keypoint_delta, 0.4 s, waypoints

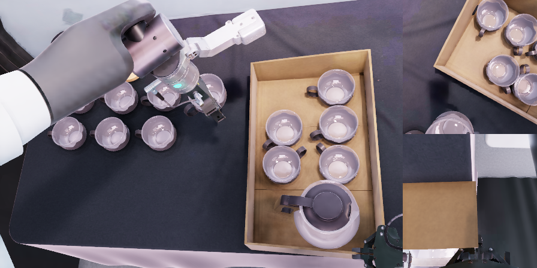R 83 792 77, -70 71 8, -12 0 -99, 3. L -160 729 363, 15 98 8, 44 1 -90, 4. Camera 875, -23 90 37, 97 25 0

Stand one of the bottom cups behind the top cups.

R500500500499500495500500504 L343520464497500489511501484
